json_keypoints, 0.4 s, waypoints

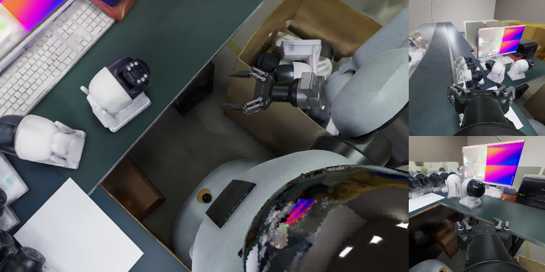R 257 -238 121, 79 44 -42, 50 -87 2, 78. L 299 462 353, 76 -31 -57, -38 -93 0, 102. Camera 113 25 1047, 12 -14 -98, -76 -65 0
{"right": {"points": [162.6, -291.4, 172.3, 233.1, -195.8, 120.5, 281.6, -280.5, 122.2]}, "left": {"points": [207.7, 498.4, 422.1, 276.1, 405.3, 353.1, 321.9, 518.1, 353.7]}}

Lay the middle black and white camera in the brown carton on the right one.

{"right": {"points": [216.9, -177.0, 159.7, 286.7, -79.6, 110.3, 336.2, -164.2, 110.6]}}
